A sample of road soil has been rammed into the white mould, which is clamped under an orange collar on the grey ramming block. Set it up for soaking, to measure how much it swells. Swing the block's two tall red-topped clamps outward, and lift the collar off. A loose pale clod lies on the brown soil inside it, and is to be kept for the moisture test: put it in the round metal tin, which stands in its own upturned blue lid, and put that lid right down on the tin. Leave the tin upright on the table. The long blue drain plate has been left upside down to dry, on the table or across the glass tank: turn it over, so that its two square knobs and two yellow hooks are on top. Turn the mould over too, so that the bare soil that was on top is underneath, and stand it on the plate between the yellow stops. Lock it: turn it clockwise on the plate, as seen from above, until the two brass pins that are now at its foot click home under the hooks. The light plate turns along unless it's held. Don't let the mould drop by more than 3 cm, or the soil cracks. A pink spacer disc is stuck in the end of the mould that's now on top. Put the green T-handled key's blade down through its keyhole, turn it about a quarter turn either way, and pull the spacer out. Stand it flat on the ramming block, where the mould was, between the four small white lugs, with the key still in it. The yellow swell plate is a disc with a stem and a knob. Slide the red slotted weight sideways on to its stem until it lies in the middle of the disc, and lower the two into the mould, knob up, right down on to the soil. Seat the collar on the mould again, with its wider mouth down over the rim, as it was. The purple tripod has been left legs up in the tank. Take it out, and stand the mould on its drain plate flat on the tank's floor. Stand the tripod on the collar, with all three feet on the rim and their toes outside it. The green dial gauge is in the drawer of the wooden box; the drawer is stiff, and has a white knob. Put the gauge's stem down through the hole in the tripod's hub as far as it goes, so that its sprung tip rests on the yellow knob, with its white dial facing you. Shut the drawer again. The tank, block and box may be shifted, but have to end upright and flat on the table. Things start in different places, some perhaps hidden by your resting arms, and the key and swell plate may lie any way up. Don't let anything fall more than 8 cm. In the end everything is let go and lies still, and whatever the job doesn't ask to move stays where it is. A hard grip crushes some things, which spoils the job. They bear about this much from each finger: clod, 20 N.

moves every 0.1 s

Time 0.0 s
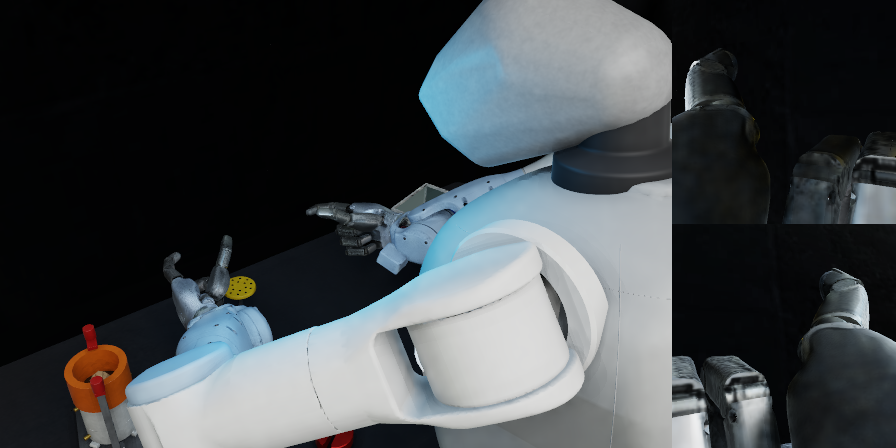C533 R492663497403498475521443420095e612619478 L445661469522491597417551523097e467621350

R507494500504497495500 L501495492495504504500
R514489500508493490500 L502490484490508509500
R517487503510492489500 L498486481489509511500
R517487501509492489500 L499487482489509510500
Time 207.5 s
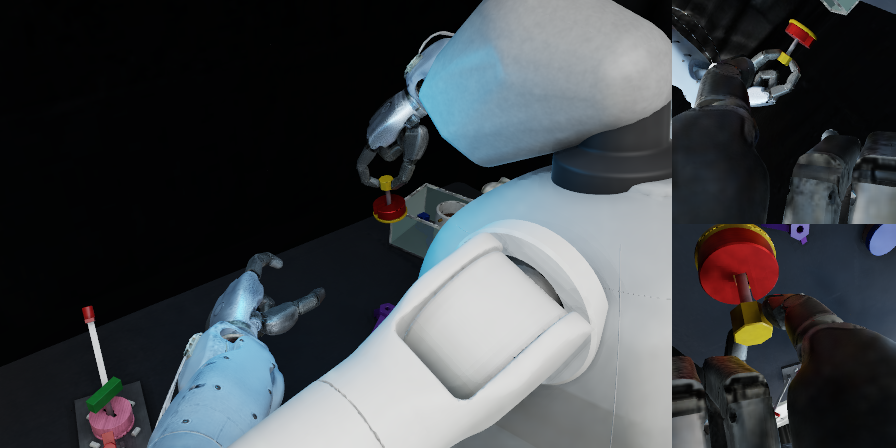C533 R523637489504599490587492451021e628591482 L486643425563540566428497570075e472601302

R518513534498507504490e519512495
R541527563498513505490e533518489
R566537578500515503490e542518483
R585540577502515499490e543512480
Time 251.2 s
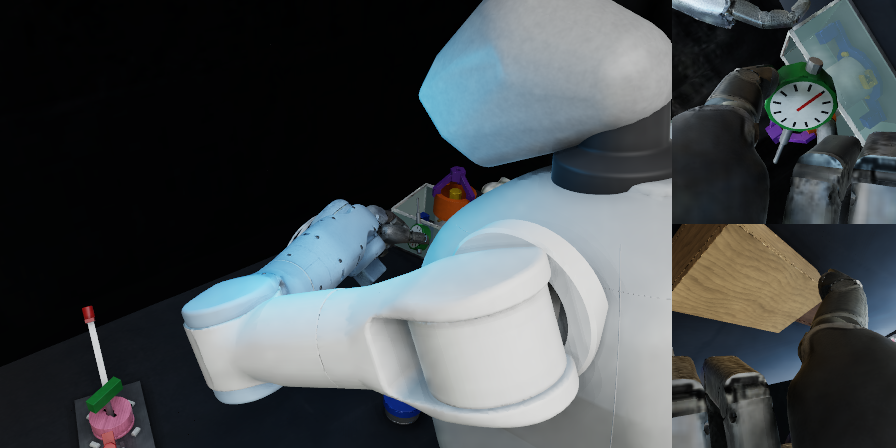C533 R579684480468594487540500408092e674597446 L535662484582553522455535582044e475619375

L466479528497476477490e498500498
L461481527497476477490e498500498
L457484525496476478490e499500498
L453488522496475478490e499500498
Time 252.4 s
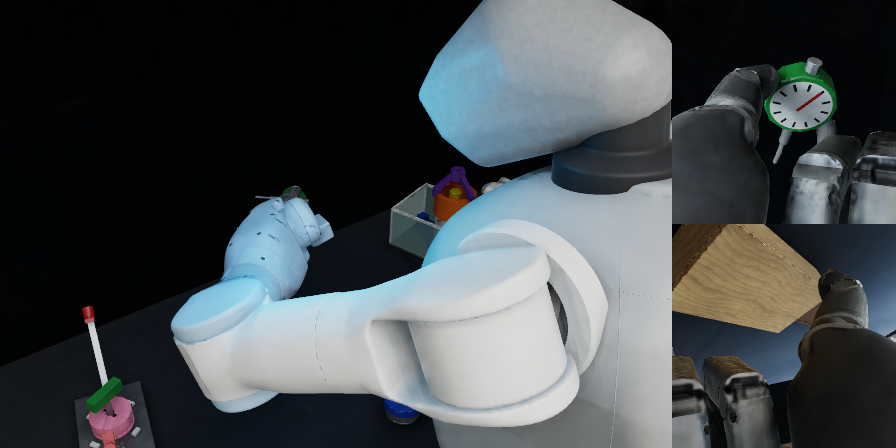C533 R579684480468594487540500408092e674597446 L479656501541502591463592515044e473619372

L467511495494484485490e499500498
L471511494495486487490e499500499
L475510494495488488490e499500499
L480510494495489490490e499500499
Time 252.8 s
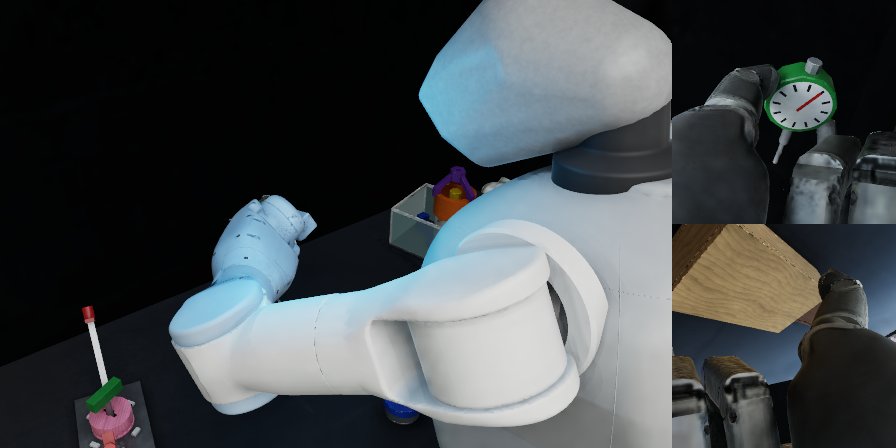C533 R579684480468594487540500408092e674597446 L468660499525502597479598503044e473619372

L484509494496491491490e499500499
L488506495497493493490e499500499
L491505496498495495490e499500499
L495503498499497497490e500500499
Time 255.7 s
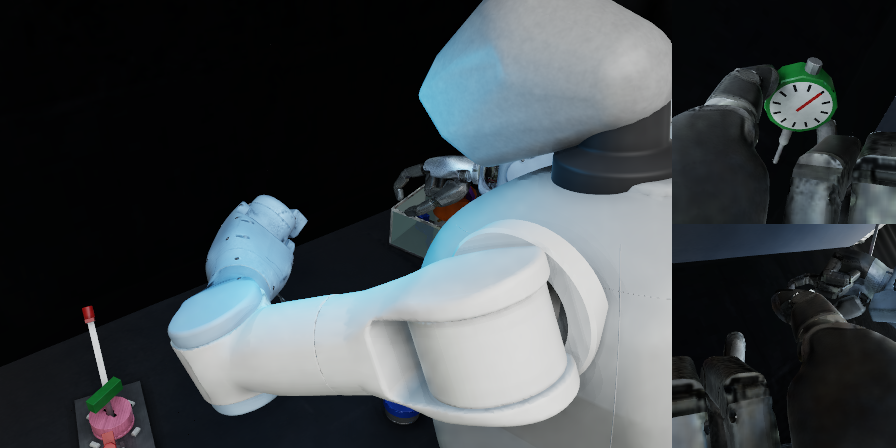C533 R531654501434575494525514404034e646592475 L463663497514505599490599496044e473619371

R436495519505497508500e447515526
R426494509502498512500e442525521
R422495499498500514500e441534513
R424498492494502515500e442542504
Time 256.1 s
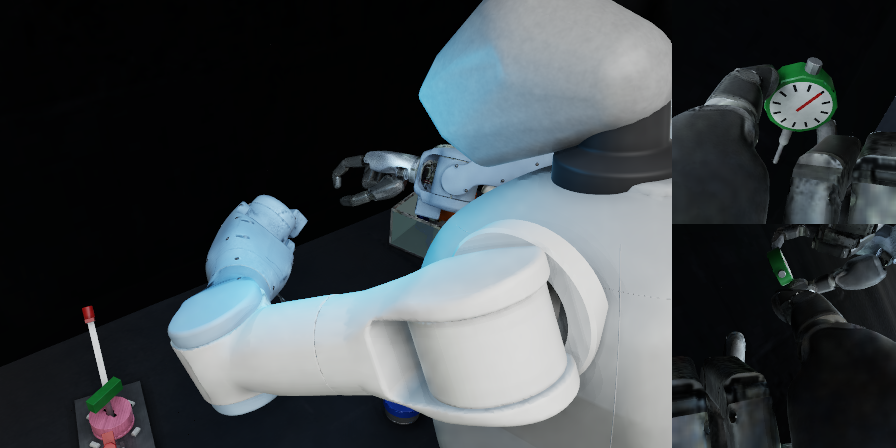C533 R500651504422562495522519404034e622603482 L463663497514505599490599496044e473619371

R432502489490505516500e447545495
R443506489487507515500e454545488
R455510491486507513500e462542483
R468513493487508510500e471536481
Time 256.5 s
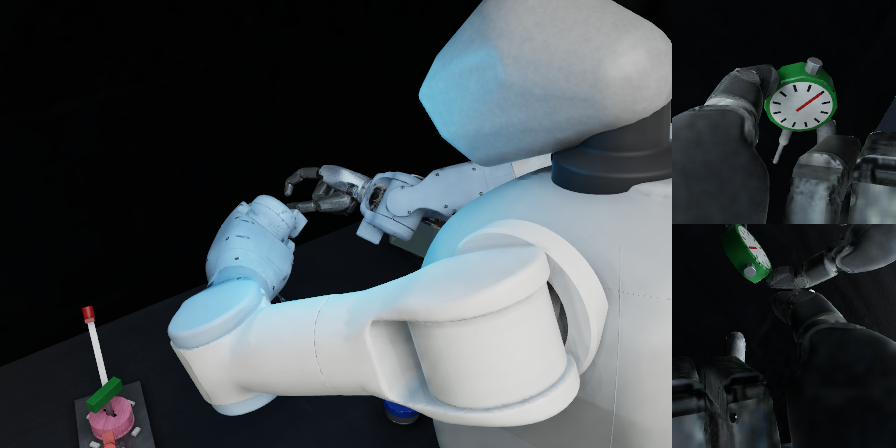C533 R480653501411545494510507401034e605620478 L463663497514505599490599496044e473619371

R480513495489507507500e480527483
R489508497493504504500e489515490
R496503499497501501500e496505496
hold
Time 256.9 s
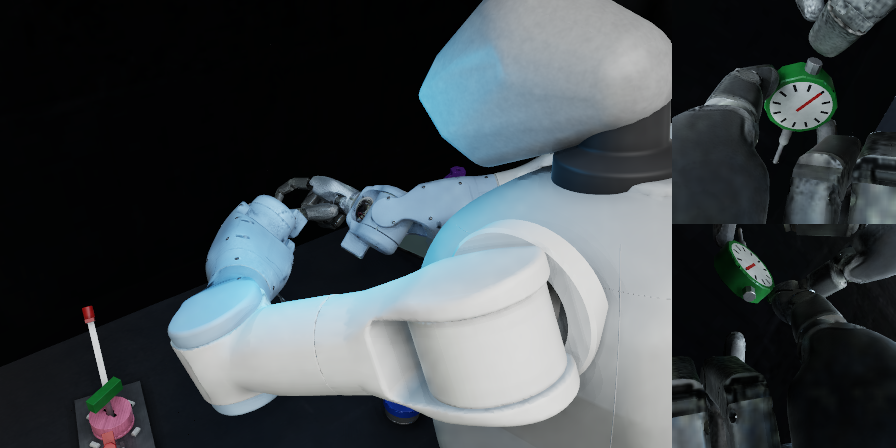C533 R474657500408539495504496400034e600627473 L463663497514505599490599496044e473619371

hold
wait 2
R496496500 L504494500
R493492500 L507488500
R491490499501500500500 L508485500
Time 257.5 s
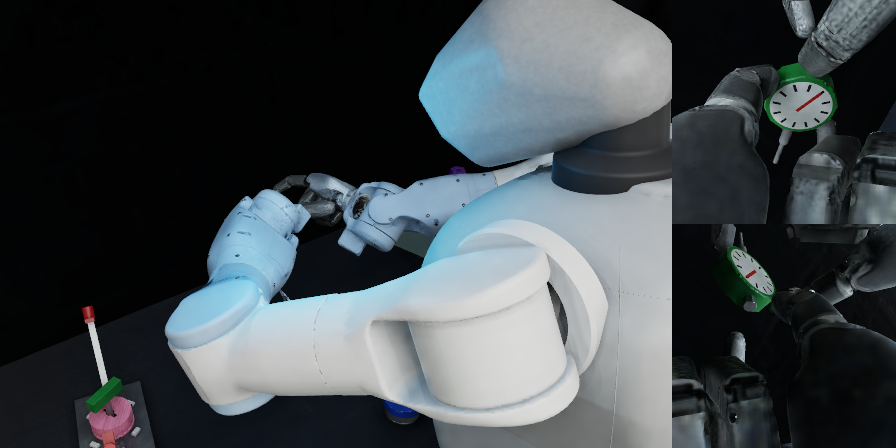C533 R473655500408539495504496400034e598626473 L465660497514505599490599496044e472618371

R491491499 L508486500
R491491499 L508486501
R491491499 L508485501
R494495499501500499466 L504491500
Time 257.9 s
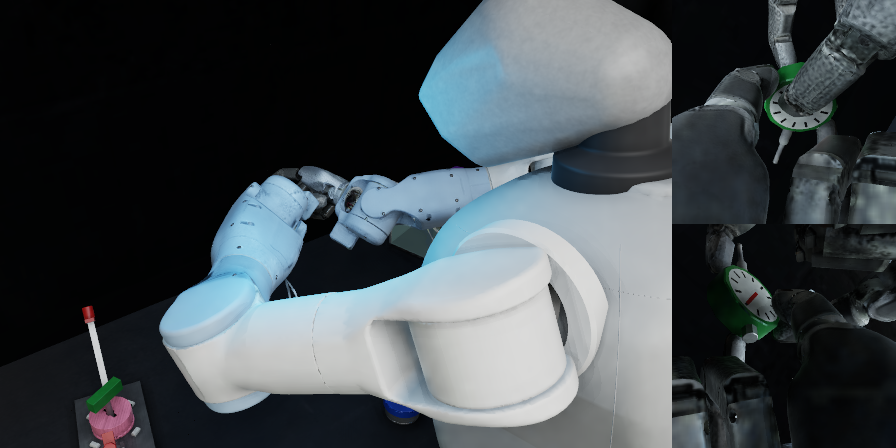C533 R469652500408539496504497400025e595625474 L468654497514505599490599496044e471617370

R498498500501500500466 L501498500
R500500501500500500488
R500500501500500500488
R500500500500500500488
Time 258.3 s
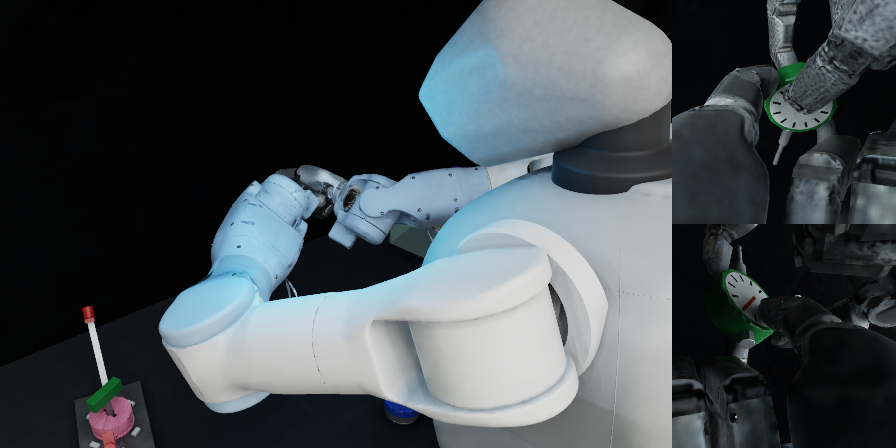C533 R469651499408539495504498400016e595625474 L468654497514505599490599496044e471617370

hold
R500500501
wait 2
L500500500500500500523
L500500500500500500523
L500500500500500500514
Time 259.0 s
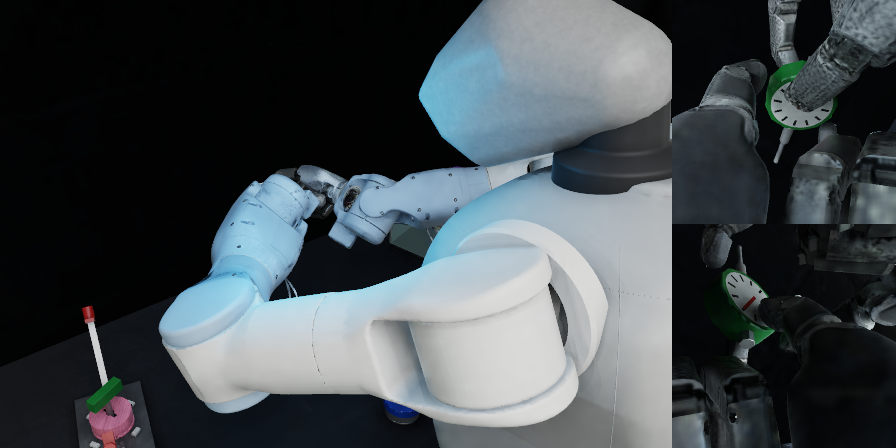C533 R469651500408539496504498400016e595625474 L468654497514505599490599496060e471617370

hold
hold
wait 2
R501495506 L499494493
R502490513 L498488486
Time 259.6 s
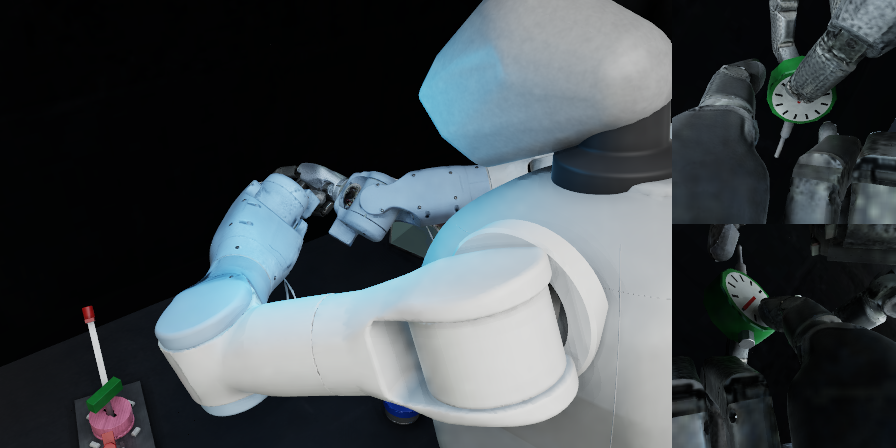C533 R469650501408539495504498400016e595624474 L468652495514505599490599496061e470616368

R503488517 L496486484
R503488516 L497486484
R502493509 L498492491
R501498503 L499498498
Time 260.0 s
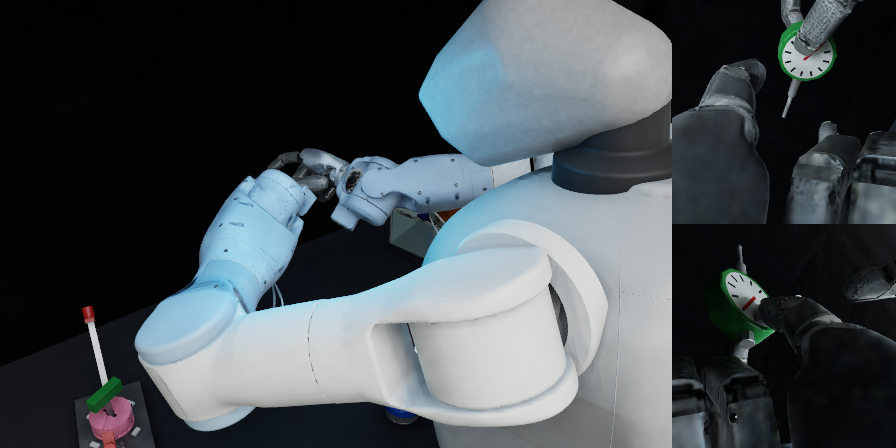C533 R470646506408539496504498400016e596622475 L467648490514505599490599496061e467615363

hold
hold
R500499500501500499490e500498501
R502496502503498497490e503494504
R506491505505494494490e508487508
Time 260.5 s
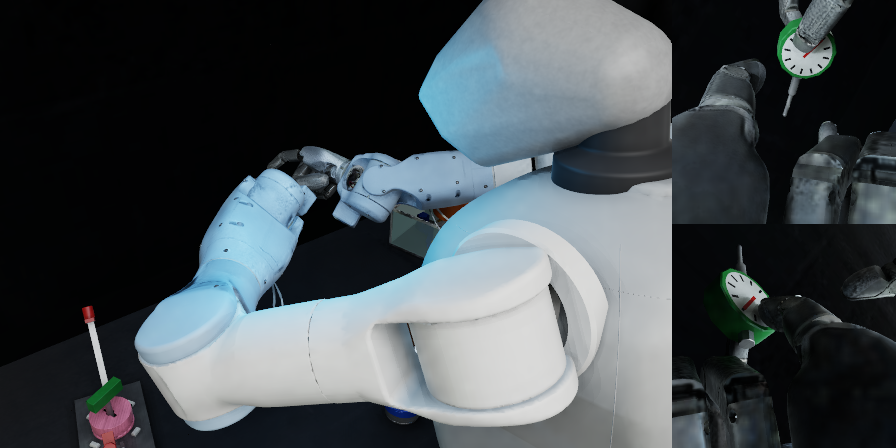C533 R471645507410542494507500400016e598620477 L467648490514505599490599496061e467615363

R511486508508492491490e513481511
R517484511511491489490e518476512
R524484515512491486490e522471513
R531484518512491483490e526468512
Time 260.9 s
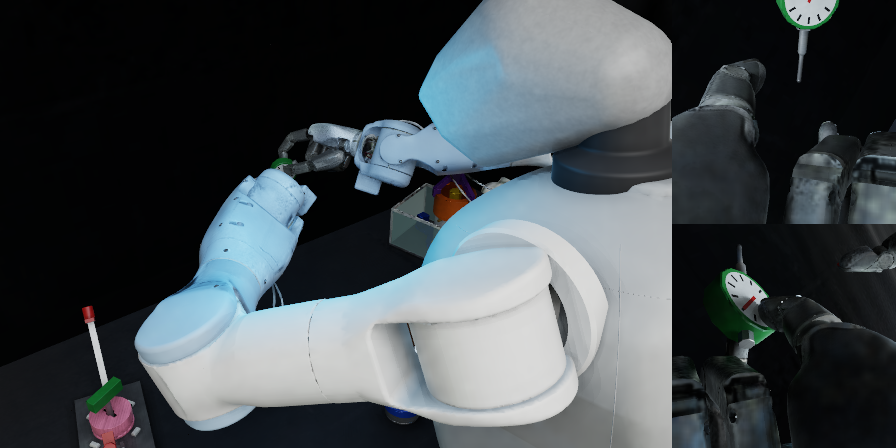C533 R479639512420560490522513403016e606609481 L467648490514505599490599496061e467615363

R539484520513492481490e530467509
R548485522512493479490e534466506
R557487524511495478490e537467502
R564488525510497478490e539470498
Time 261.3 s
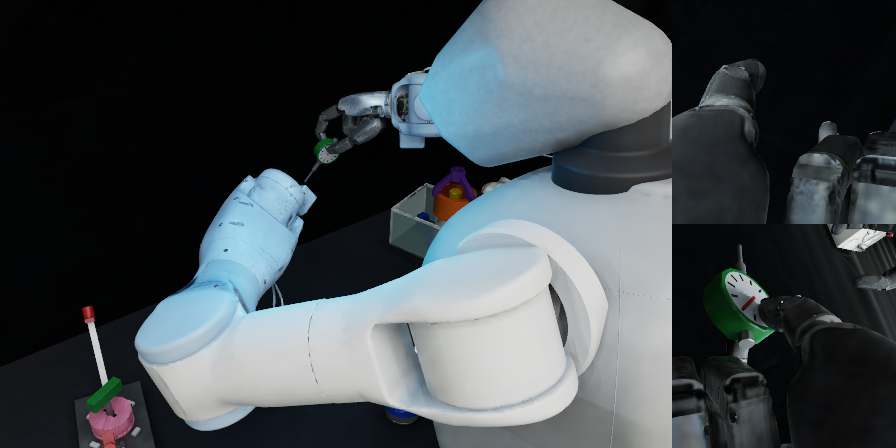C533 R500633521444583495537519409016e620596483 L467648490514505599490599496061e467615363

R569489524508499477490e539473494
R572490520506500478490e539477491
R573492516504501479490e538482488
R572493512502503480490e536487486
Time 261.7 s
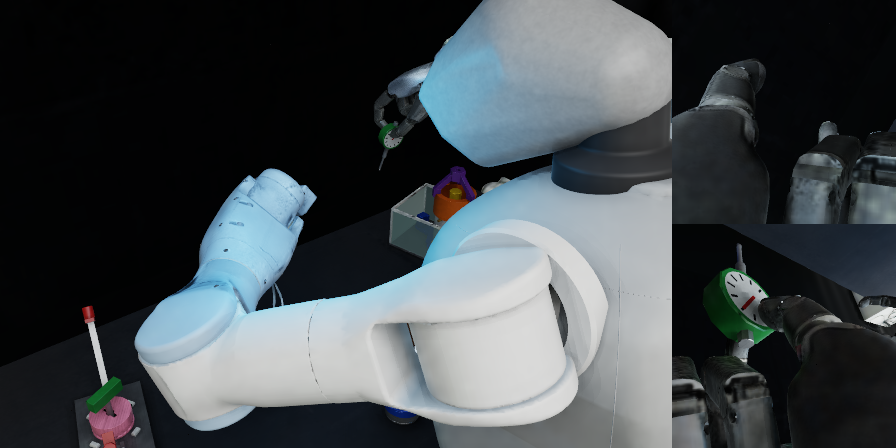C533 R530629528474597502543513410016e636587480 L467648490514505599490599496061e467615363

R567494507501504483490e533492485
R561496504500504485490e530496485
R552497501499503488490e524498487
R542498499499503491490e519500488
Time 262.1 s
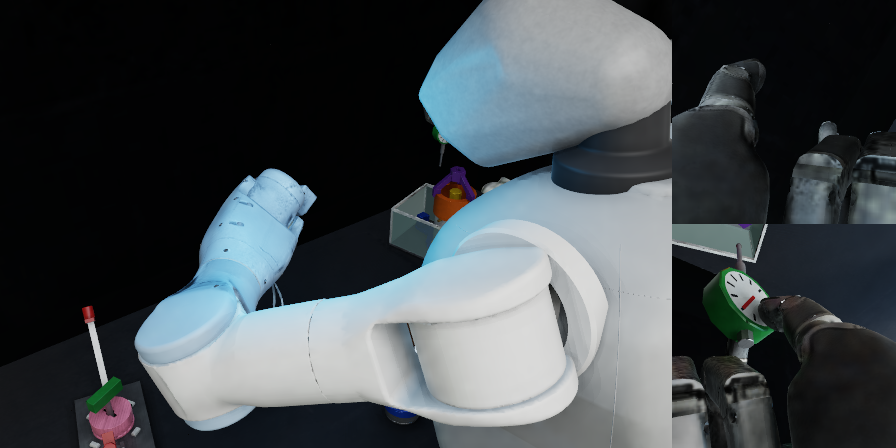C533 R554628529495600501540503409016e647585474 L467648490514505599490599496061e467615363

R530499498500502493490e514501491
R517499499500501496490e507501495
R506499500e502500498
hold
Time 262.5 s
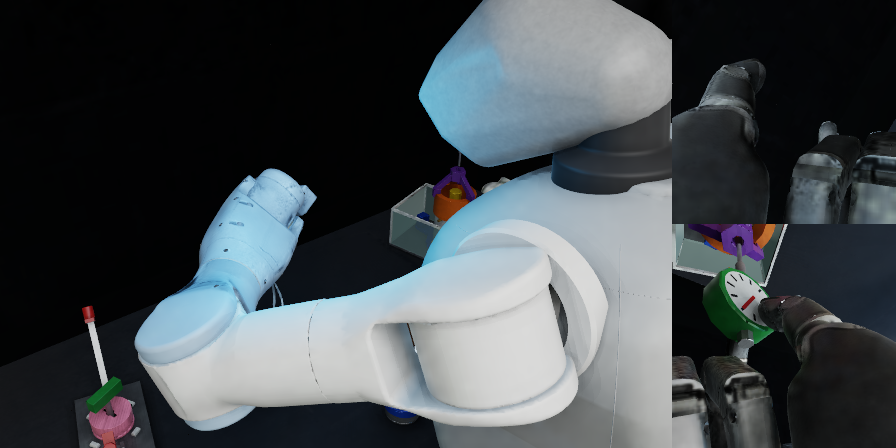C533 R561627529500600501539501408016e651585472 L467648490514505599490599496061e467615363

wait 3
R500502500
R500503501
R500504501
R500503501501501500490
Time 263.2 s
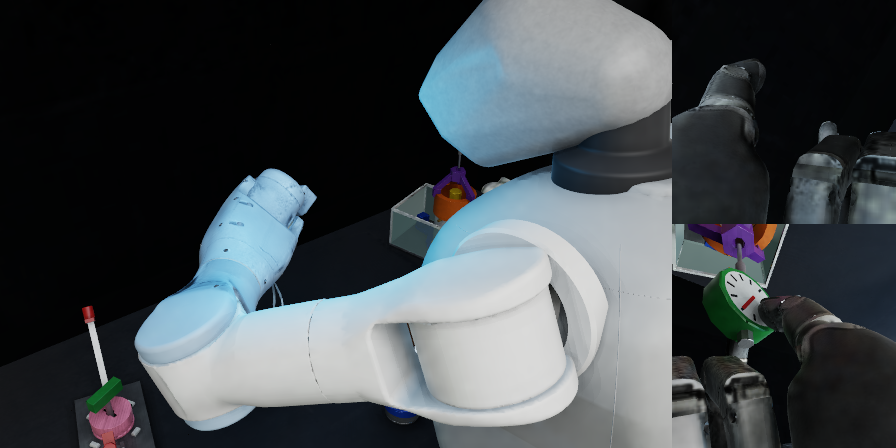C533 R560628529500600501539501408016e651585472 L467648490514505599490599496061e467615363

R500503500
R500503500
R500504500
R500504501
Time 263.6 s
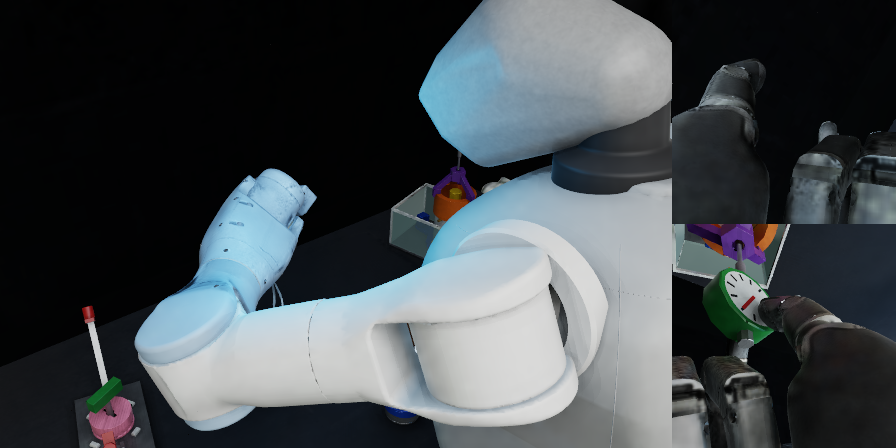C533 R560630529500600502539502408016e651586472 L467648490514505599490599496061e467615363

R500504501
R500503500
R500503500
R500504501
